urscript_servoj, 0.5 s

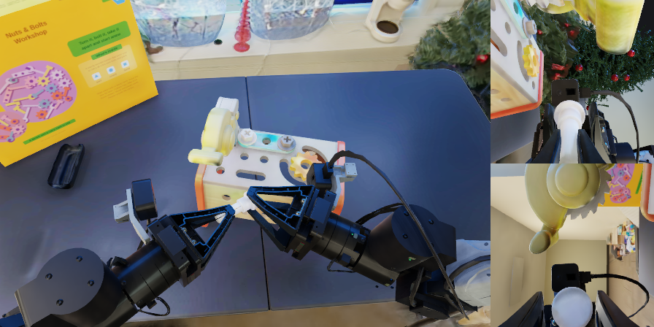R joints 65 100 40 66 7 89, 220 26 230, 53 84 11, 6 9 -99, 38. L joints -60 69 24 42 -4 -83, 202 72 231, 56 -83 -4, -8 -10 99, 12. Camera 15 71 631, 55 -8 -83, -12 -99 1
servoj([1.1399, 1.7369, 0.6980, 1.1454, 0.1250, 1.5588]) # right
rq_move(157) # right
servoj([-1.0545, 1.2088, 0.4271, 0.7403, -0.0765, -1.4510]) # left
rq_move(224) # left

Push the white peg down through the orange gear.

servoj([1.1391, 1.7372, 0.6997, 1.1385, 0.1228, 1.5589]) # right
rq_move(222) # right
servoj([-1.0545, 1.2079, 0.4271, 0.7442, -0.0758, -1.4511]) # left
rq_move(254) # left
